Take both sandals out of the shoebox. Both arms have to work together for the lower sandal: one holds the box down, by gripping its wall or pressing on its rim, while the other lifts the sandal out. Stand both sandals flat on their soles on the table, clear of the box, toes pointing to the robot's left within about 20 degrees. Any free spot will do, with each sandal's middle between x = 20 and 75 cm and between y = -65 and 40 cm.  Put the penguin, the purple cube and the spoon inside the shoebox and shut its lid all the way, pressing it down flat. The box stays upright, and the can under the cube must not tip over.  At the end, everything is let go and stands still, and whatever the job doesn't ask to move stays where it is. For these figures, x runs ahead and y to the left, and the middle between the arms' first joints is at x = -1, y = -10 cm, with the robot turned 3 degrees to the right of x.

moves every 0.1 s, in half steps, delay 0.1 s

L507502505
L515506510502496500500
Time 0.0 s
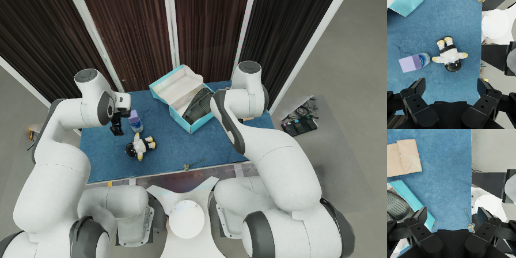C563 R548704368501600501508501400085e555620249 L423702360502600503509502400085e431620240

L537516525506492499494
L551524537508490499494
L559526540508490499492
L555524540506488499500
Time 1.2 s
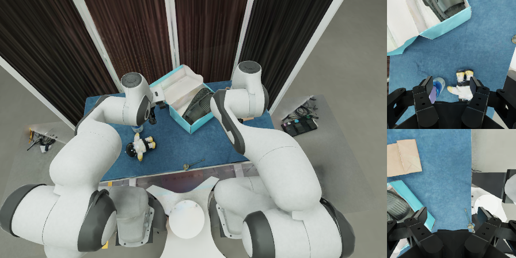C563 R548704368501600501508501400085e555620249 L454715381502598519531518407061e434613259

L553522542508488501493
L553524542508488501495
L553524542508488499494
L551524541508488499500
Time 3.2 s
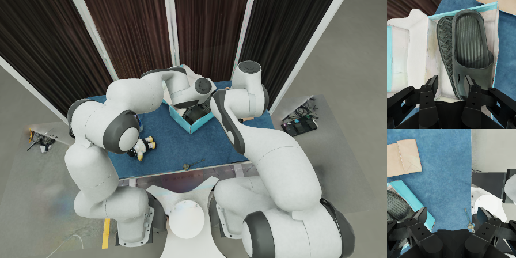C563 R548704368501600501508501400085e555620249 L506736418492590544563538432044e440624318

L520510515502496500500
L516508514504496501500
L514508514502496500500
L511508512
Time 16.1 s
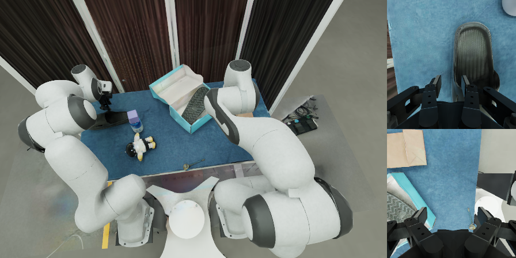C563 R542709374502600500517499401085e555615259 L374758426505600506512505401035e400634325

R478518525500492500500 L517446496503496490500
R471524532498490500500 L519426495504496488500
R481518524498494502500 L509448495503496492500
R481514520498494502500 L514458498503496490500
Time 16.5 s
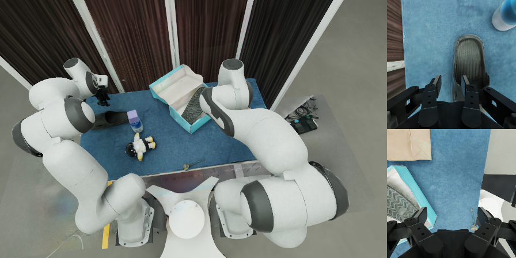C563 R537713379502600499523498403085e555613267 L377745425511599509516507401035e402629319

R479516523500490500500 L525454497506494487500
R470526530500490500500 L529428496506492485500
R481518524500494500500 L517450492503496490500
R483514524498492500500 L527468494504496488495
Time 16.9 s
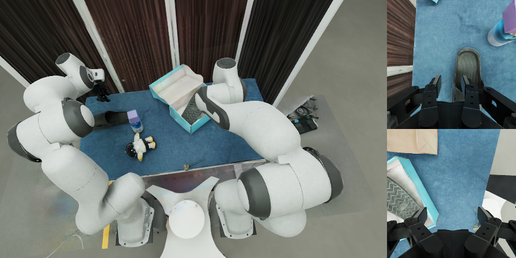C563 R533717384502600499528498404085e553612275 L381734425520597513520508402035e405625314

R476518527498488500500 L541468496506492485495
R471526532498490500500 L545454494506492485500
R467532538498488500500 L550460489506492487500
R464530542498486498500 L560478492506492485500
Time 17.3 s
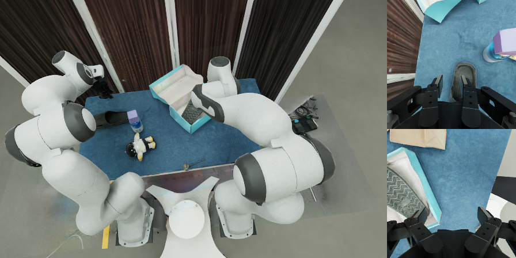C563 R528721389502600498535497406085e552611283 L389727424528594517527509404029e408621310

R457534549498484498500 L568492491506492485500
R459538549498484500500 L568494491506494487500
R461536547498484500500 L566498491506494487500
R459534547498484500500 L568500491508492487500
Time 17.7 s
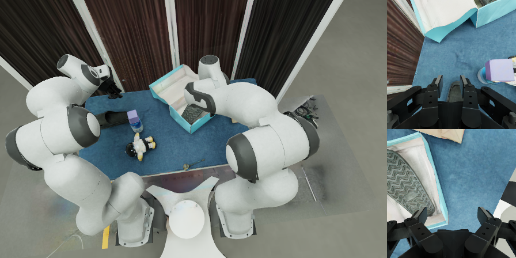C563 R519729399503600496547495412085e548613299 L406725423539589523533509406029e414618306

R457534547498484498500 L568500493508492487500
R461536547498484500500 L568500491506492487500
R461536547498484500500 L568500493506492487495
R459536547498484500500 L566498493506492489495
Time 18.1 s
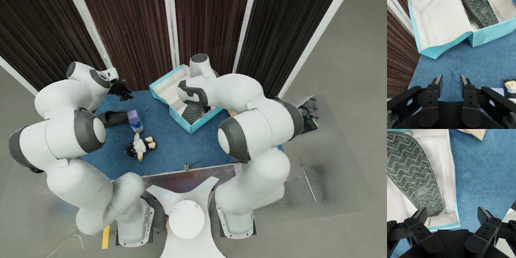C563 R511735407504600496556494417085e545616311 L419725421545585528539510408029e418616303

R457536547498484498500 L568498491506492489500
R459536547498484498500 L568498491508492487500
R471526534498490500500 L566500493508492487500
R483514522498494500500 L566502491506492487500
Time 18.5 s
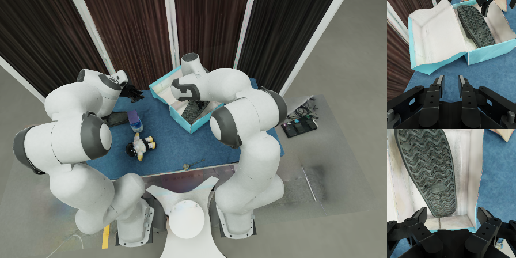C563 R502744417506600495565492425085e540622323 L435725420552577535546509412024e423615300

R490506515498494500500 L568498493506494487500
R486510514498494500500 L568498493508494487500
R486516516500494500500 L566500493506492489500
R486516516500494498500 L566500493506492489500
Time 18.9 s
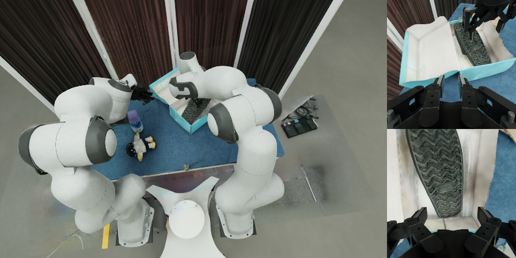C563 R500745419506600494568492427085e539625327 L448725418558571540550507414024e427614299

R486512516500494498500 L566502493506492487500
R486514516498494500500 L566504493508492487500
R492508511 L562518492508490487496
R499504504 L561528494506490485500
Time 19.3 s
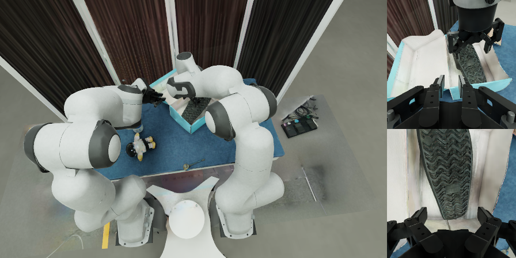C563 R497748423506600494571491430085e538627331 L464726416563562547557505418023e429615300

L551546497506492485500
L540554499508492485500
L534558503508490487500
L532560500506492487500
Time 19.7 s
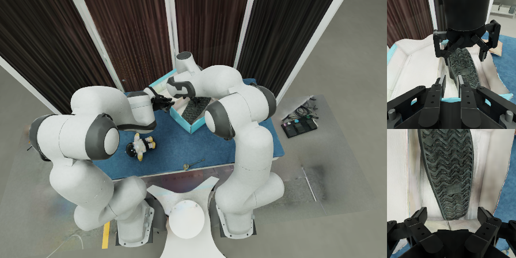C563 R497748423506600494571491430085e538628331 L473735415566554553561502421020e426617307

L526560504505494491500
L517556506505496493500
L511538508
L507524507
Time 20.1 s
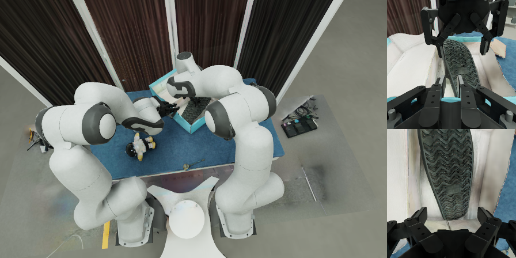C563 R497748423506600494571491430085e538628331 L479746415567547557564500424020e421623318

L503518505
L504524503
L501526504
L501522506
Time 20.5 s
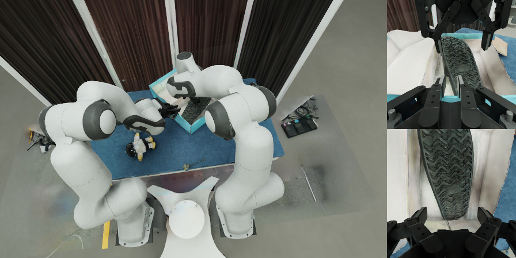C563 R497748423506600494571491430085e538628331 L480751416567547557564500424020e420626322

L501518504
L501516504
L500516502
L500516502
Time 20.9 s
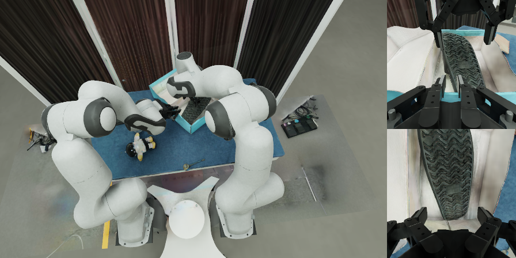C563 R497748423506600494571491430085e538628331 L480755416567547557565500424020e419628325

L500516502
L500514502
L498512500
L496510497
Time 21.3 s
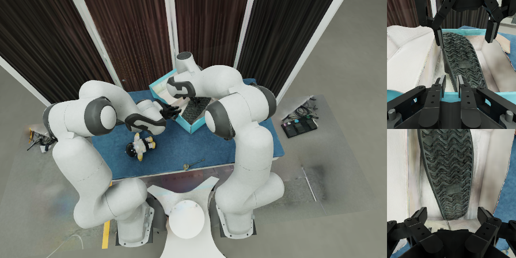C563 R497748423506600494571491430085e538628331 L480755417568546557565500424020e418629327

L497510495
L497510495
L497510495
L497510495
L497510495
L497510495
L497510495
L497510495
L497510495
L497510495
L497510495
R496516499 L497510495
R492534497 L497510495
R488560496 L497510495
R486570498 L496510497
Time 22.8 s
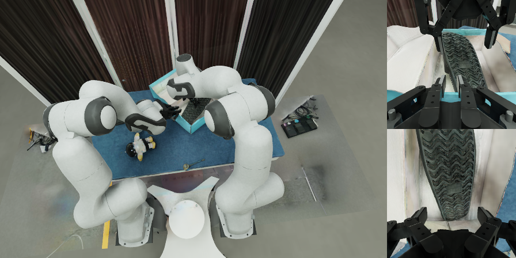C563 R496754422506600493571491430085e537630334 L480755417568546557565500424020e418629327

R490570499501500496500 L497510495
R494568499499500496500 L497510495
R505554497491498489500 L497510495
R513544494486496484500 L497510495
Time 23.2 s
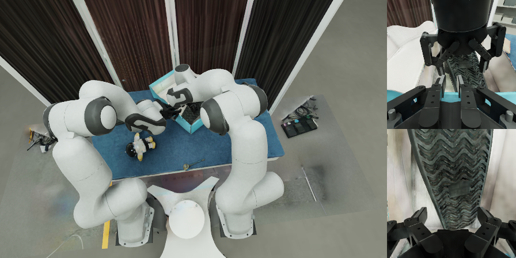C563 R495768420509599491572487431085e533636339 L480755417568546557565500424020e418629327

R520520487481494475500 L497510495
R523504483478492471500 L497510495
R525492483476490468489 L497510495
R522490489476490470489 L497510495
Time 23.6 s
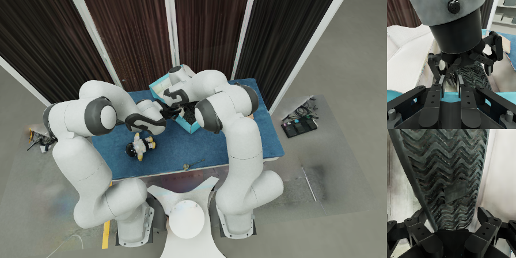C563 R499770415528593476571463440081e529643344 L480755417568546557565500424020e418629327

R521486495478488471479 L497510495
R518482498480486471486 L497510495
R508468497485484476470 L497510495
R503458492488484482479 L497510495
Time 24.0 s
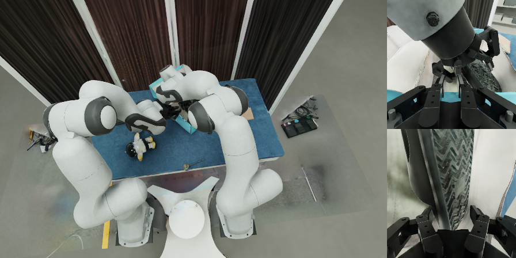C563 R503767413548581467567442454060e524649346 L480755417568546557565500424020e418629327

R502470498495490491460 L497510495
R504488501501498496460 L497510495
R506504503502500498460 L497510495
R504502501500500498470 L497510495
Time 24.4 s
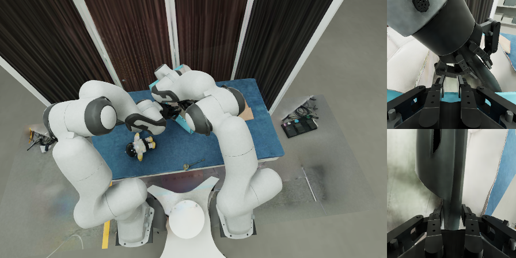C563 R503763413552579467567439458027e522649346 L480755417568546557565500424020e418629327

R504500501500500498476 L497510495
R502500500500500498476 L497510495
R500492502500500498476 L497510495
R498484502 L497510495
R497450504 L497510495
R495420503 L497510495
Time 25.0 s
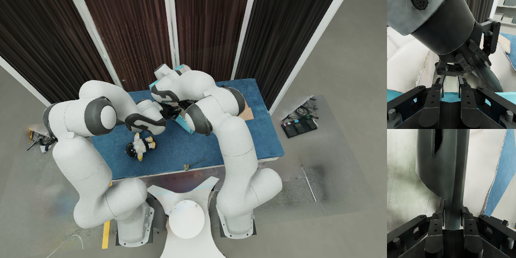C563 R502760413552579468567439458023e522648344 L480755417568546557565500424020e418629327

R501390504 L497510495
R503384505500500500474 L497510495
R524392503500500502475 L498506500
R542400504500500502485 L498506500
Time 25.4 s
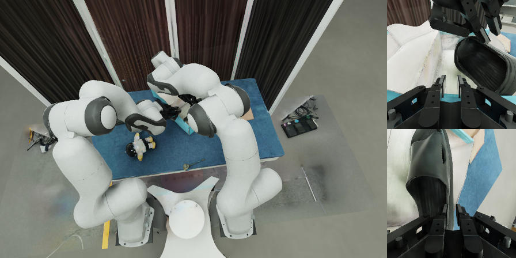C563 R504736414553579468567439458005e525640340 L480756417567547557564501424020e418629327

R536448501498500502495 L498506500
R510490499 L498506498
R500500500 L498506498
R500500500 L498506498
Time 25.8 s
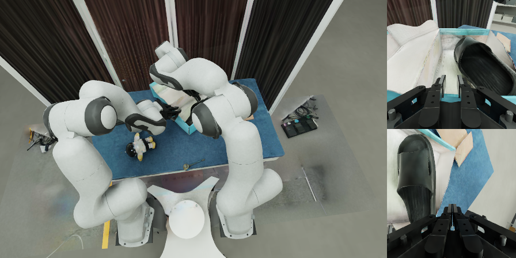C563 R509730414553578467567438459002e528636337 L480756417567547557564501424020e418629327

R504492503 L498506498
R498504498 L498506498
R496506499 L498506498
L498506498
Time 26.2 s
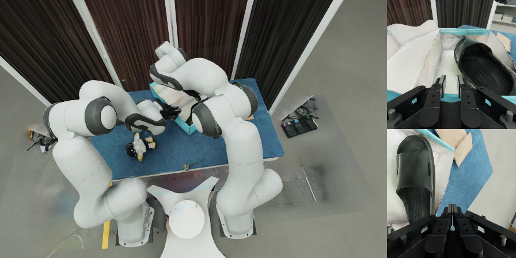C563 R510729414552579467567438458002e528636337 L480756417567547557564501424020e418629327

L498506498
L498506498
L498506498
L498506498
L498506498
L498506498
L498506498
L498506498
R500502500500500500516 L498508498
R498506500500500500516 L498510498
R497534506502502500531 L498510498
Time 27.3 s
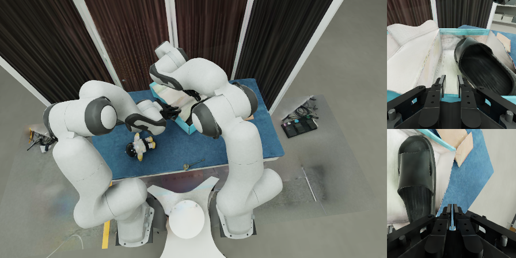C563 R509729415552579467567439458014e527637338 L480756417567547557564501424020e418629327

R495560509506502501521 L498510498
R496576512506500503509 L498508498
R496570512506500503500 L498508498
R510560503 L498508498
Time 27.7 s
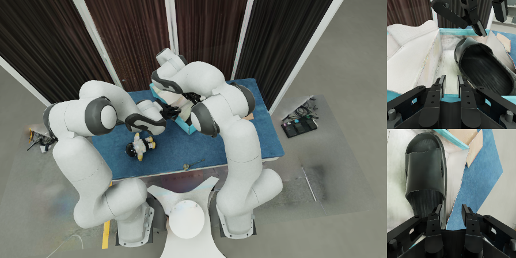C563 R508743417550581470568441455031e527640340 L480756417567546557564501424020e418630327

R519554496 L498508498
R519538493502500498500 L498508498
R513522496 L498508498
R511514493 L498508498
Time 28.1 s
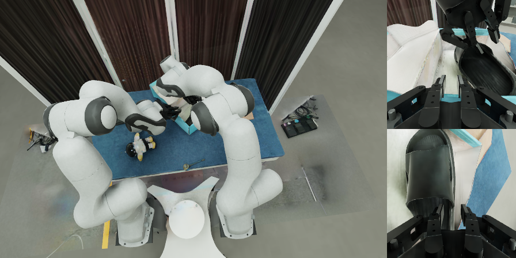C563 R510751416550581470567442454031e527641342 L480756417567546557564501424020e418630327

R515516494 L498508498
R517518494 L498508498
R510510497 L498508498
R508508497 L498508498
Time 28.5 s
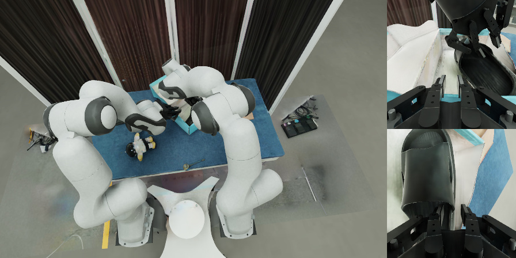C563 R513755414550581470567442454031e527641342 L480756417567546557564501424020e418630327

R508508497 L498508498
R511510495 L498508498
R511510495 L498508498
R509508495 L498508498
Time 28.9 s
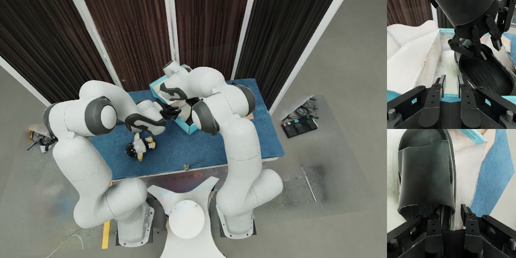C563 R514757414550581470567442454031e528641342 L480756417567546557564501424020e418630327

R509510495 L498508498
R508508497 L498508498
R506502501502500500469 L498508498
R504498501500500500469 L498508498
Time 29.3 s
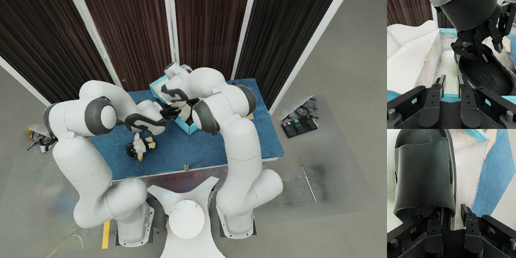C563 R515759413550581471567442454027e528641342 L480756417567546557564501424020e418630327

R502496498500498500473 L498508498
R502498498500498500484 L498508498
R505500497500498498491 L498508498
R504500499500500498491 L498508498
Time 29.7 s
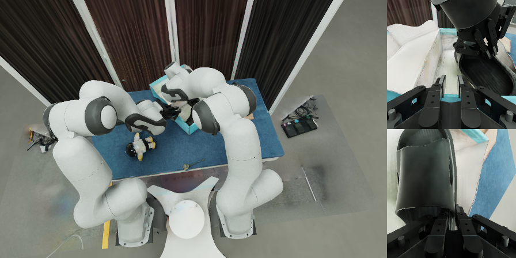C563 R515758413550582471568442454009e528640342 L480756417567546557564501424020e418630327

R504500499500500500492 L498508498
L498508498
L498508498
L498508498
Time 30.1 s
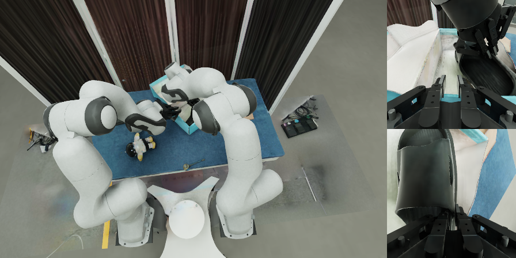C563 R515758413550582471568443454008e528640341 L480756417567546557564501424020e418630327

L498508498
L498508498
L498508498
L498508498
L498508498
R497496504498502502492 L498508498
R495490505495502503492 L498508498
R492476511493502509492 L498508498
R488464516494502515492 L498508498
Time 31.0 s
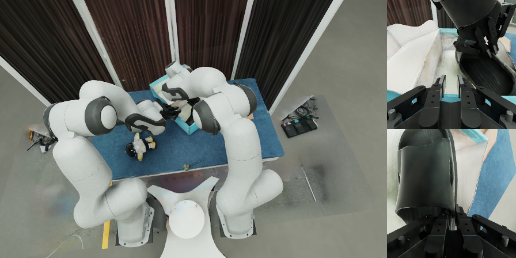C563 R515757414548582469568443455008e529640341 L480756417567546557564501424020e418630327

R483444518499496520492 L498508498
R482430516503490523492 L498508498
R483424504504486517492 L498508498
R488430500502488512492 L496508497
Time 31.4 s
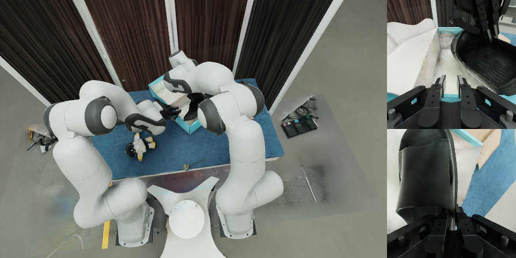C563 R514745416539587470577451460008e533635338 L480756417568546557565500424020e418630327

R488444498501490506492 L497508495
R490440499501488504493 L495508495
R492432497502486502493 L495508495
R495424495502486502493 L495508495
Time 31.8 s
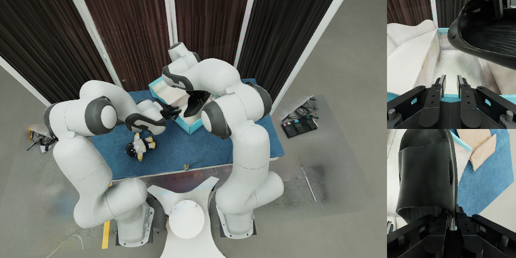C563 R514731415538589474583455468008e536629332 L480756417568546557565500424020e418630327

R494454497502492502493 L495508495
R509466493501486504493 L495508495
R524464489499474508493 L495508495
R541454479500468512493 L495508495
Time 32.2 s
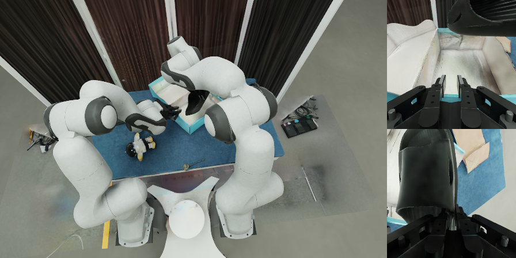C563 R517722413539589477588457480008e539623324 L480756417568546557564500424020e418630327

R550464477502466514493 L495508495
R554490477502464516493 L495508495
R551494479500464516493 L495508495
R552490477500464516493 L495508495
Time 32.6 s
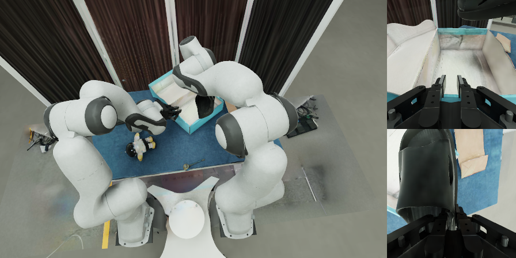C563 R528717408535593485594465502008e544617312 L480756417568546557565500424020e418630327

R552492477500464516493 L495508495
R552498477502466516493 L495478495
R549500478502466514493 L493448493
R526498489503480510493 L495448495
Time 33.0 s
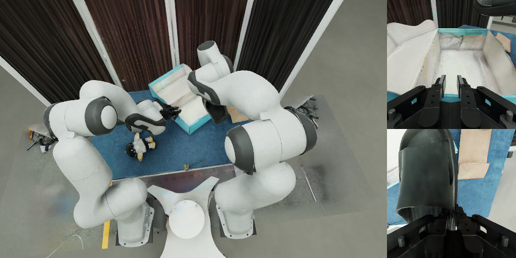C563 R542716402527596492592477531008e550613298 L479753417567548557565500424020e420628324

R519500493501484508493 L491442495495502505507
R519504495499476510493 L479446491492504511507
R529504492501476510493 L475432494492504513505
R530508490502476512493 L473436488490506517511
